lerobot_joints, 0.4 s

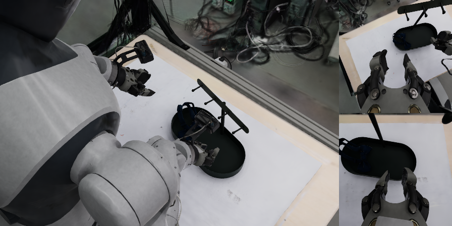R joints -84 -76 50 -91 -78 44 32, 416 -116 93, 75 -8 -66, -5 -100 7, 35. L joints 99 -97 -84 -119 92 -23 -55, 401 126 219, 67 -31 -68, -42 -91 0, 40. Camera -183 -491 1186, 45 41 -79, 67 -74 0
{"right_j1.pos": -83.8, "right_j2.pos": -76.0, "right_j3.pos": 50.0, "right_j4.pos": -91.4, "right_j5.pos": -78.0, "right_j6.pos": 43.6, "right_j7.pos": 31.7, "right_grip.pos": 29, "left_j1.pos": 99.0, "left_j2.pos": -97.2, "left_j3.pos": -84.4, "left_j4.pos": -118.8, "left_j5.pos": 92.2, "left_j6.pos": -23.3, "left_j7.pos": -54.6, "left_grip.pos": 33}

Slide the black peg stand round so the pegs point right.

{"right_j1.pos": -88.0, "right_j2.pos": -84.8, "right_j3.pos": 59.8, "right_j4.pos": -85.7, "right_j5.pos": -76.4, "right_j6.pos": 50.3, "right_j7.pos": 19.5, "right_grip.pos": 29, "left_j1.pos": 98.7, "left_j2.pos": -98.4, "left_j3.pos": -73.4, "left_j4.pos": -119.1, "left_j5.pos": 97.6, "left_j6.pos": -16.9, "left_j7.pos": -58.3, "left_grip.pos": 33}
